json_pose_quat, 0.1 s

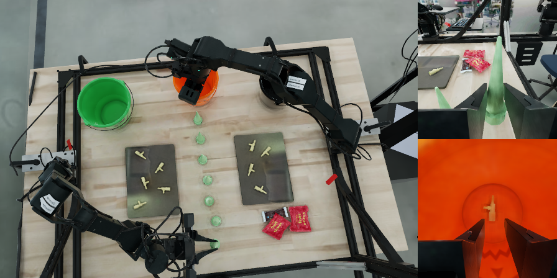R 258 -2 71, 9 17 -98, 87 -49 0, 21. L -266 -1 102, -6 -96 -27, -100 6 0, 17. Camera -194 -6 1035, 25 -2 -97, -11 -99 -1
{"right": {"position": [0.258, -0.002, 0.071], "rotation": [0.049, -0.858, -0.505, -0.081], "gripper": 0.021}, "left": {"position": [-0.266, -0.001, 0.102], "rotation": [0.441, 0.546, -0.578, 0.415], "gripper": 0.017}}

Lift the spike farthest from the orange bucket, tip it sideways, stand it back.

{"right": {"position": [0.257, -0.005, 0.086], "rotation": [0.056, -0.856, -0.504, -0.097]}, "left": {"position": [-0.267, -0.001, 0.101], "rotation": [0.518, 0.649, -0.458, 0.317], "gripper": 0.000}}
